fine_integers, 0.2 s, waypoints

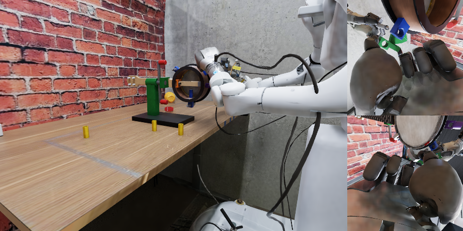R 369 -117 253, 41 86 -31, -57 -3 -82, 10, tips -59 -153 225, -58 -171 225, -30 -140 134, -6 -137 139, 10 -146 127. L 350 -15 275, 38 -87 -31, 68 4 73, 57, tips -67 138 220, -67 209 220, -28 153 120, -7 157 116, 12 161 110. Camera 28 820 242, 52 -83 -22, -85 -53 0
36868,-11651,25339,-16686,8807,546,1007,-5903,-15279,22512,-5788,-17088,22455,-2961,-13970,13444,-600,-13696,13944,959,-14646,12709,34964,-1464,27492,16080,9904,-1953,5718,-6650,13801,21990,-6655,20920,21997,-2800,15324,11977,-750,15709,11624,1190,16124,11003

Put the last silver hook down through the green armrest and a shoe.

36870,-11649,25352,-16675,8794,551,0,-5926,-15246,22528,-5777,-17061,22444,-2965,-13983,13424,-600,-13695,13944,959,-14646,12709,35619,-1385,27180,16067,9854,-1987,1384,-6653,13796,21991,-6653,20916,21998,-2805,15331,11965,-746,15703,11634,1190,16124,11003
